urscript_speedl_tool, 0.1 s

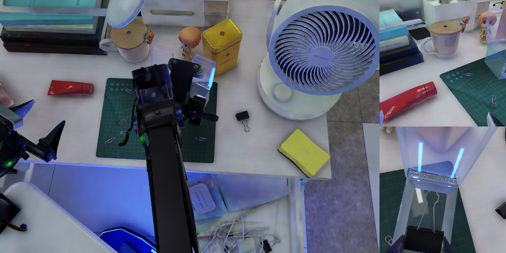R -33 656 296, 27 82 51, 93 -9 -35, 30. L -344 620 257, 51 24 83, 85 2 -53, 88. Camera 735, -4 94 34, 100 5 0

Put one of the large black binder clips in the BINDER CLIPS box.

speedl(in_tool([-0.002, -0.001, 0.003, 0.00, 0.00, 0.00]), a=5) # right
rq_move(255) # right
speedl(in_tool([0.000, 0.000, 0.000, 0.00, 0.00, 0.00]), a=5) # left
rq_move(0) # left
